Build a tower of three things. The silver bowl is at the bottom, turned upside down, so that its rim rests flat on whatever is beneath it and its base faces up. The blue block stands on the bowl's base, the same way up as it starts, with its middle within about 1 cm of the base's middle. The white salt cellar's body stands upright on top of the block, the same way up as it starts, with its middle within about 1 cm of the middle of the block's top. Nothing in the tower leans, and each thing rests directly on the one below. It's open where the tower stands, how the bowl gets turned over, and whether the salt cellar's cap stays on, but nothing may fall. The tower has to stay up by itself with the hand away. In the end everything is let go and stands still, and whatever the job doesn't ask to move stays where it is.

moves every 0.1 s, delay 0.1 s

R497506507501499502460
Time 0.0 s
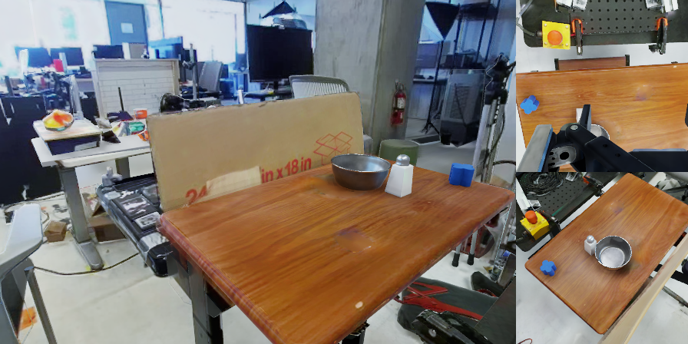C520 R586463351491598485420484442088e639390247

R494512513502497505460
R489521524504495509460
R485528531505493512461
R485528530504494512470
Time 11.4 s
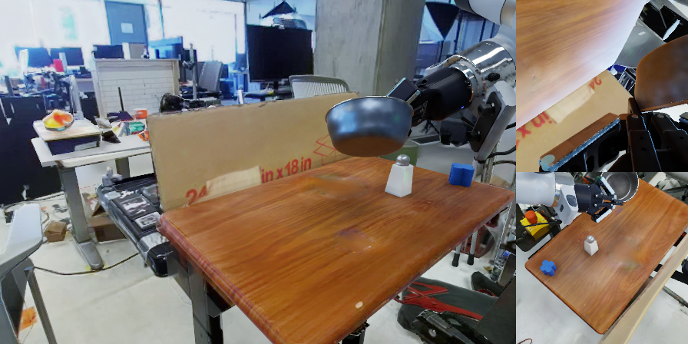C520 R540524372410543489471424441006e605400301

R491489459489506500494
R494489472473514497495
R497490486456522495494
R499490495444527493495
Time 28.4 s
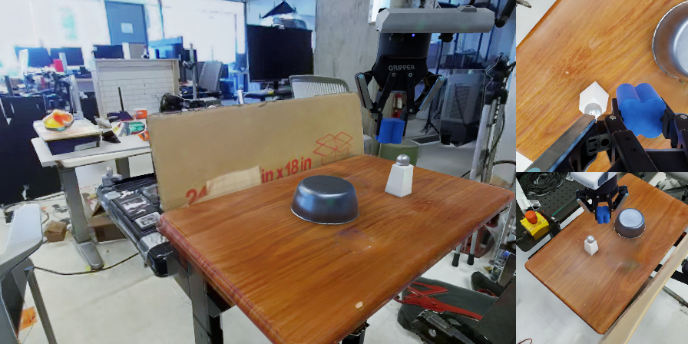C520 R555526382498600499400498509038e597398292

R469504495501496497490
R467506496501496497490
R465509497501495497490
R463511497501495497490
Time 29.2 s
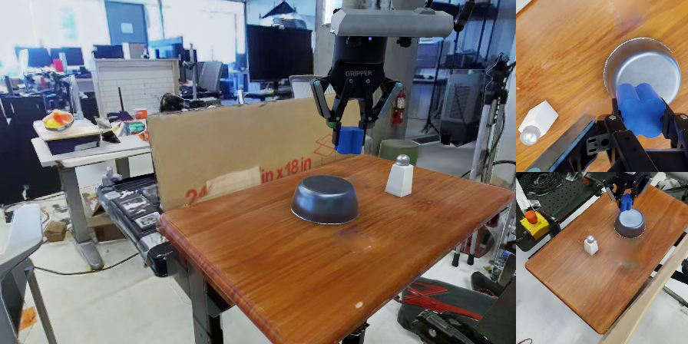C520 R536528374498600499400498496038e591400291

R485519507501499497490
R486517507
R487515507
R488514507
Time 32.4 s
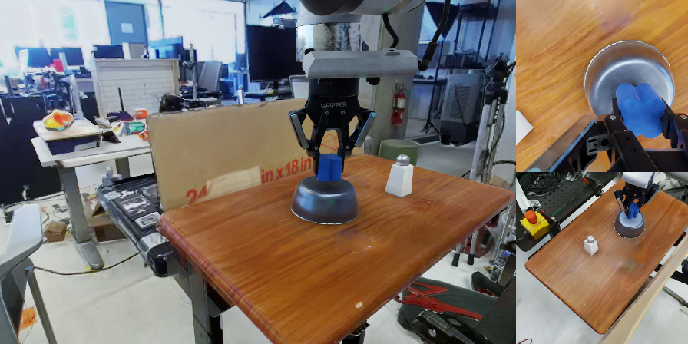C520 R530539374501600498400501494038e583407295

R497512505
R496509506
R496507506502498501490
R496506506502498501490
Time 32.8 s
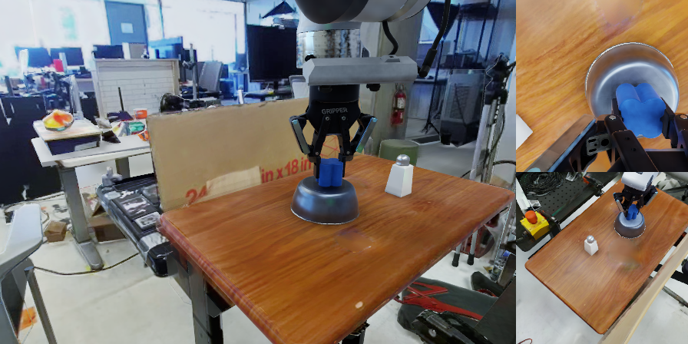C520 R530541374501600498400501495038e582408296

R496506506502498501490
R497506505
R498505504
R499502503
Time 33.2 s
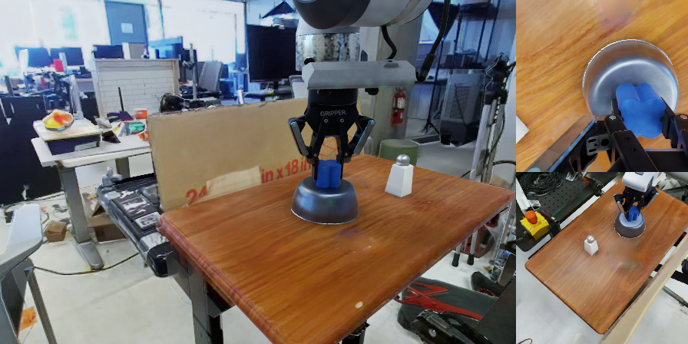C520 R529542375501600500400501493038e582408296

R500502501
R500502500
R500502500
R500502500
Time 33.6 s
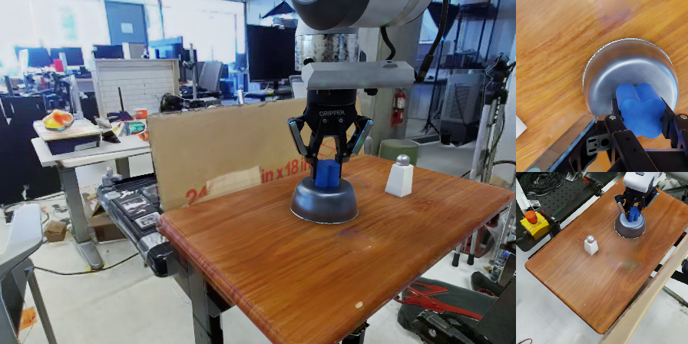C520 R529542375500600500400500493038e581409296

R500502500
R500502500
R500502499
R501502499
R501502499
R501502499
R501502499500500500526
R501502499500500500526
R501502499500500500526
R500499500500500500518
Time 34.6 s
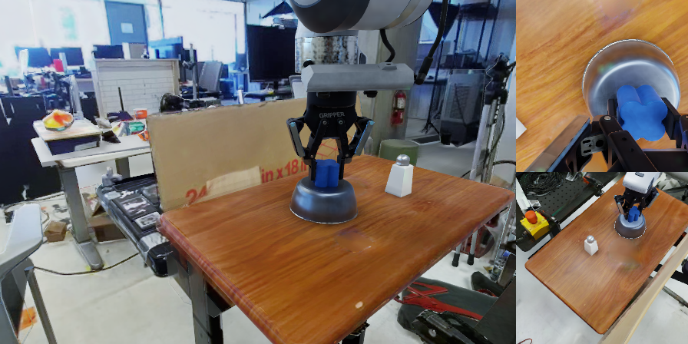C520 R530544375501600500400501493054e581409296

R499494501500500501509
R498490501
R498490501
R499492499
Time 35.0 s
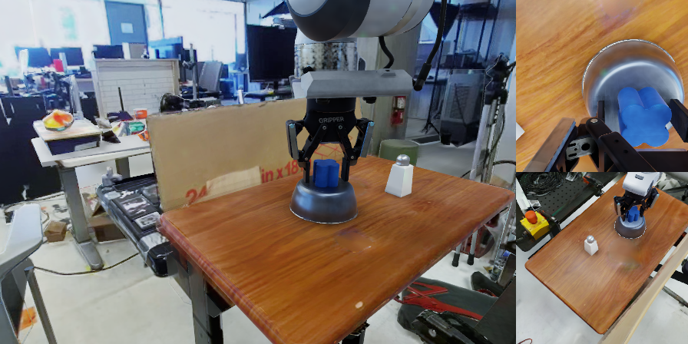C520 R529544376501600500400501493063e581410297

R501494498
R502496497
R503498496
R503500495
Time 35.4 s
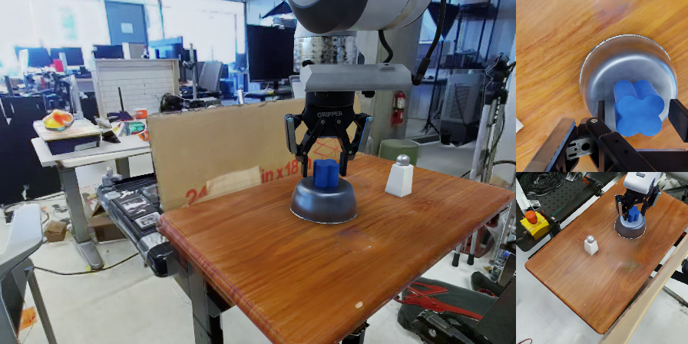C520 R528542376499600501400500493063e581409296

R503492495
R503483496
R508468500500498499500
R514457503500496499500
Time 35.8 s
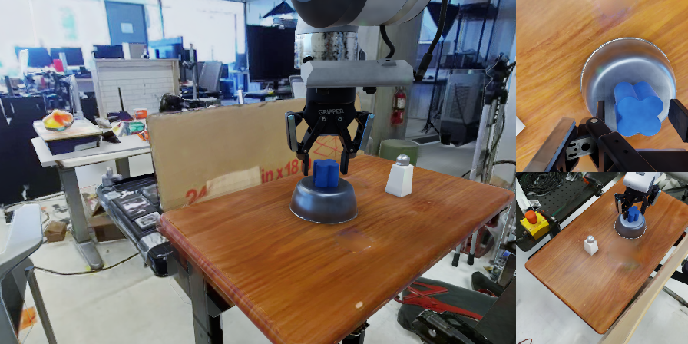C520 R528539375499600499400499493063e583407295

R529462510501491499500
R542471514501487499500
R548483516501485498500
R552493517501484497500
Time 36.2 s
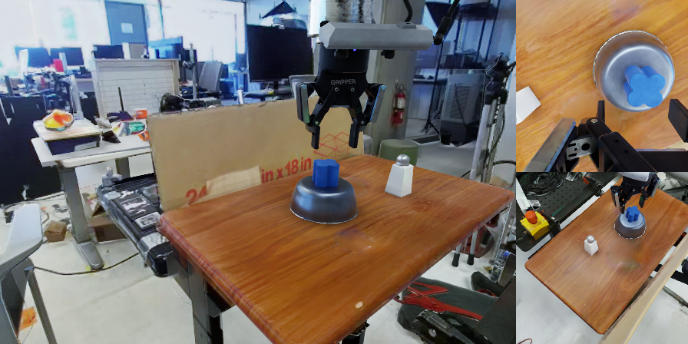C520 R538529380498600499402498481063e590402294

R551498517501483497500
R548500517501483498500
R547500518502482498500
R545501519502483499500
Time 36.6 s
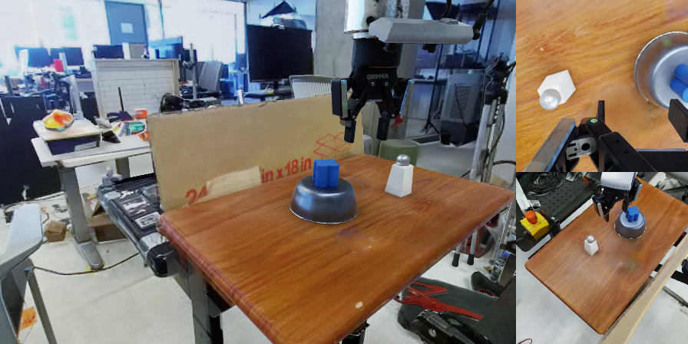C520 R550529383499600497406498467063e595400294

R541501519503484499500
R531501516503488499500
R525505514504490499500
R519508512504492499500
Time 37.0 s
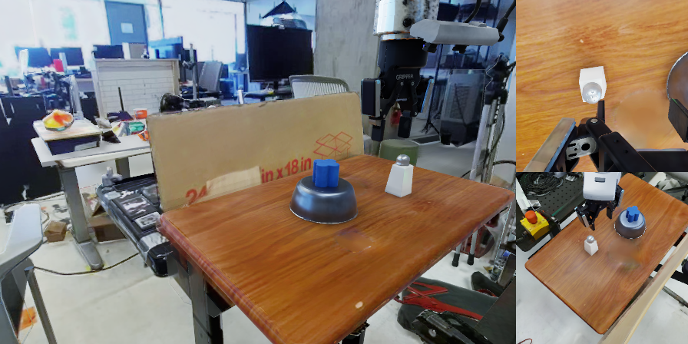C520 R561529387499600497411498455063e599399296

R516510511504493499500
R514511511503494499500
R512510511503495499500
R510510512503496499500
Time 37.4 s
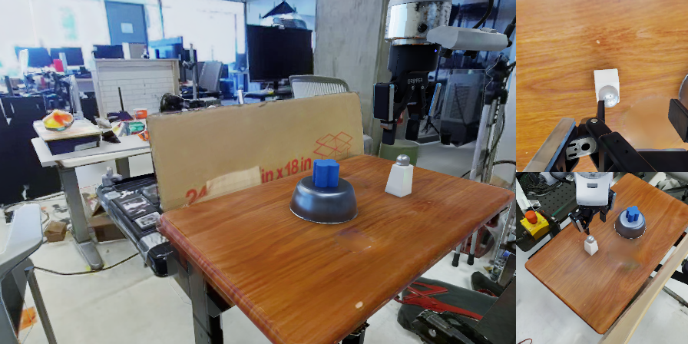C520 R565531388499600497414498449063e600399296

R509511512503496499500
R508511512503496499500
R508512512503497499500
R506511512503498499500
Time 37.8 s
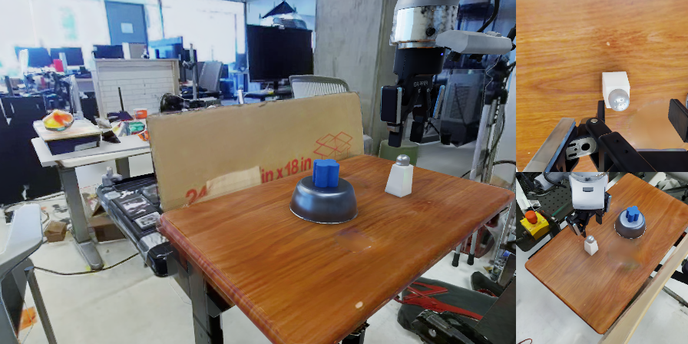C520 R568532389500600497416498446063e600400297

R503509511503499499500
R501508510503499500500
R499507509503499500500
R499506509503500500500
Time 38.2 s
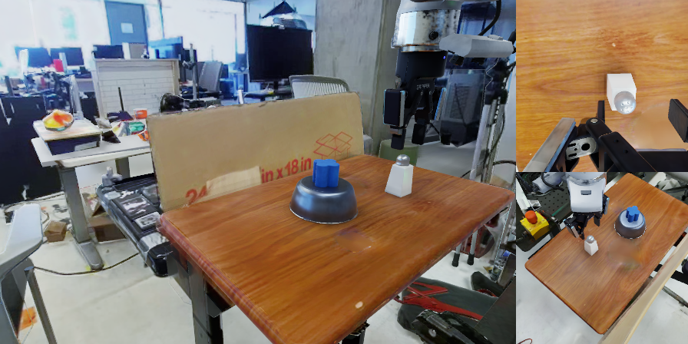C520 R569533389500600497417498445063e600400298

R499506509503500500500
R500506507
R500504505
R500502504
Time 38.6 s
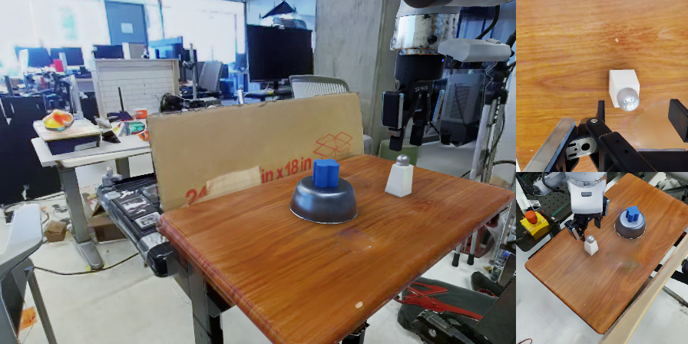C520 R569535391500600500417500445063e600400298

R500500503
R500498502
R499498502
R499498501
hold
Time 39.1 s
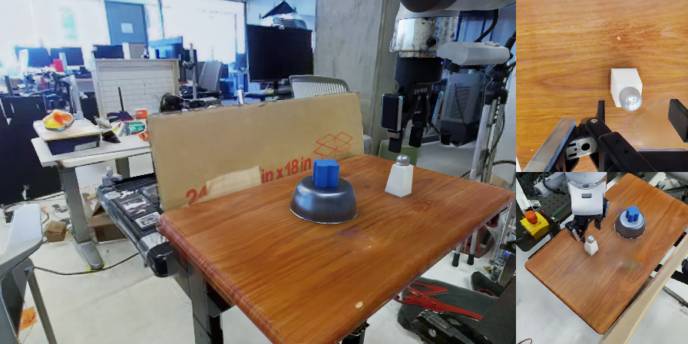C520 R569535391500600500417500445063e599401299

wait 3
R501511500
R501521500
R501528500
R500524502
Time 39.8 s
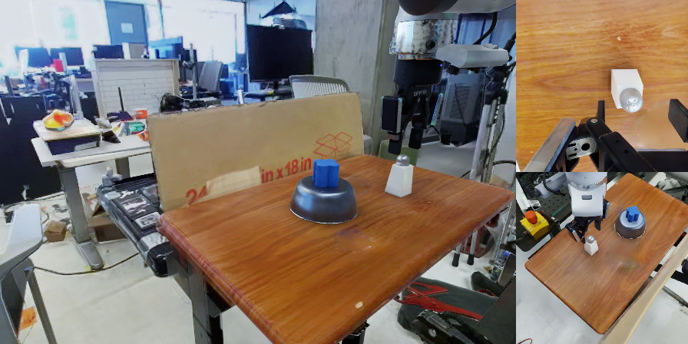C520 R569538391500600500416500445063e598402300

R499522502
R498518503
R498516503
R498514503
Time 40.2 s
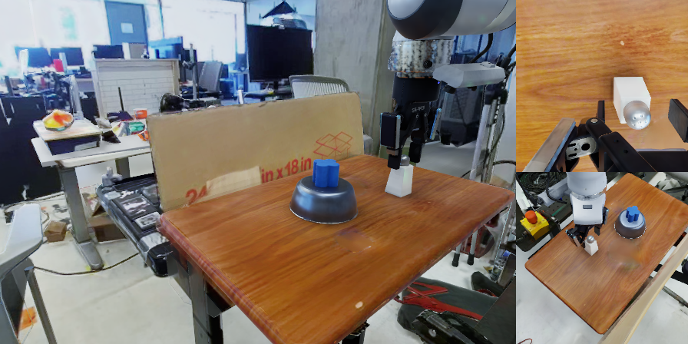C520 R569544391501600499416500445063e596405303

R498513503
R498512503
R497512503
R498512503
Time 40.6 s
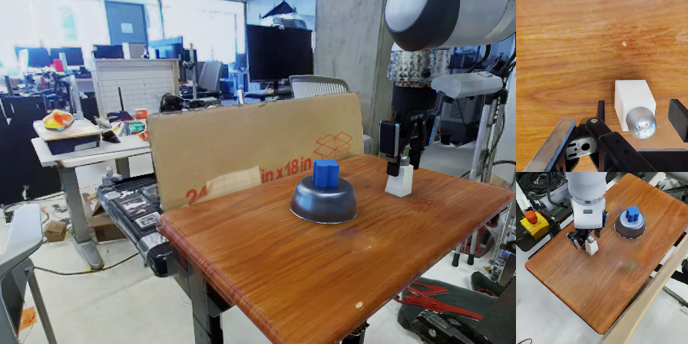C520 R570547391501600499416500445063e595406304

R498509503
R498506503
R498503502
R497502502
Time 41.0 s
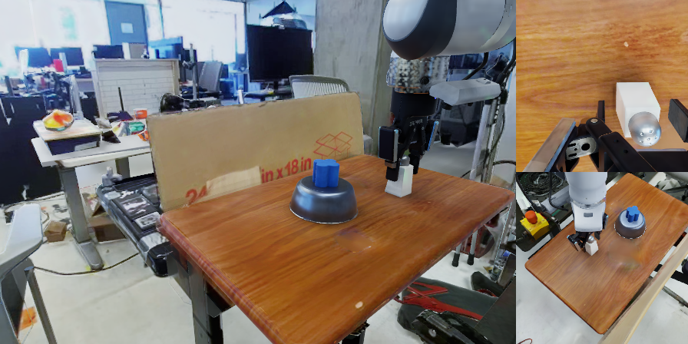C520 R570549392501600499416500445063e594407306

R498501501
hold
hold
hold
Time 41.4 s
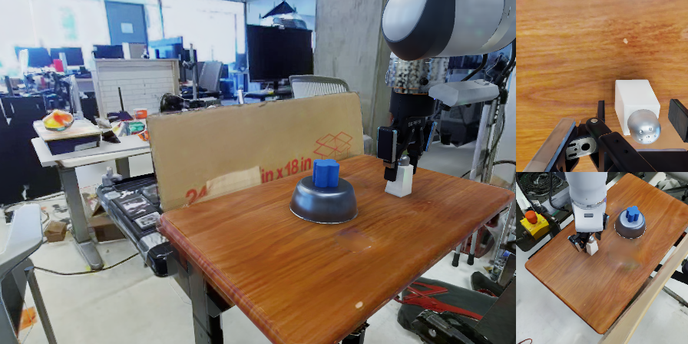C520 R569549392500600500417500445063e594407306

hold
R500500500500500500460
R500500500500500500460
R500500500500500500460
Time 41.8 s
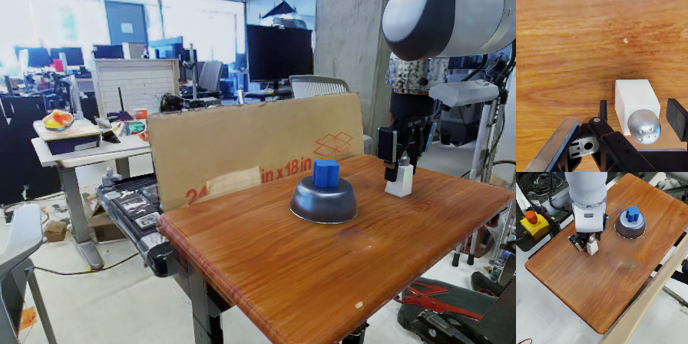C520 R569549392500600500417500445050e594408306

R500500500500500500460
R500500500500500500460
R500500500500500500468
R500500500500500500469
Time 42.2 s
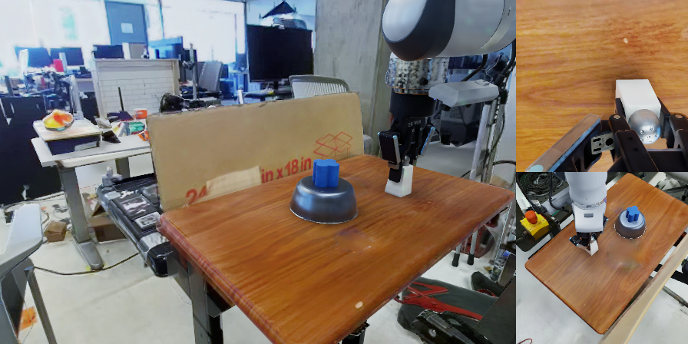C520 R569549392500600500417500445031e594407306

R500500500500500500469
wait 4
R500490500
R500481500
R495463497
R492446494
R478436484
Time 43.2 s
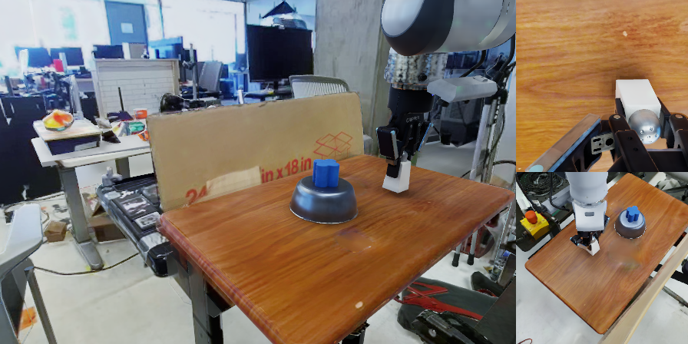C520 R567545394498600501417499444031e596405303

R466432476
R459444470499501497490
R459458469499501497490
R463470471498502496490
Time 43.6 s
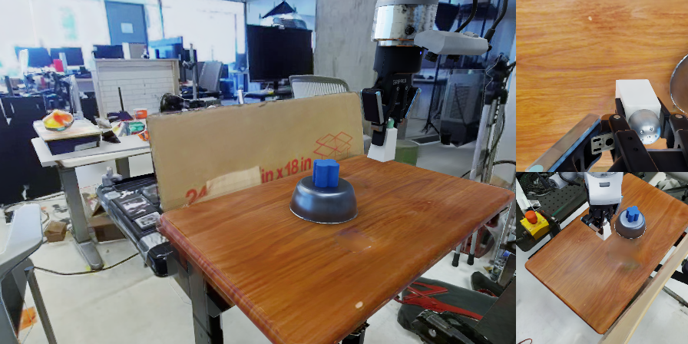C520 R554528389497600501418498443031e598400296

R477481479498502496490
R478483481499502496490
R476482482499502496490
R473480480499502496490
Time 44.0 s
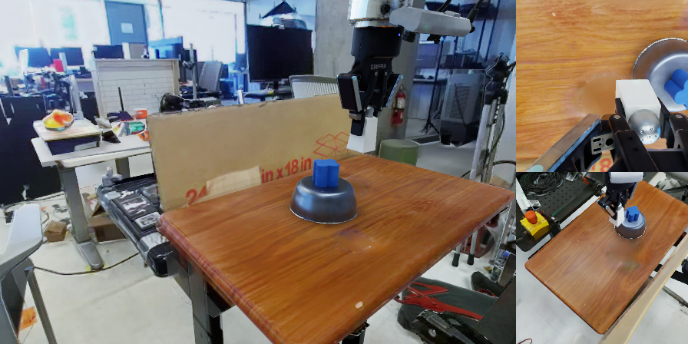C520 R544524384497600501418498443031e597399293

R475480481499502496490
R479486483499502496490
R485491485499502496490
R489496488499502496490
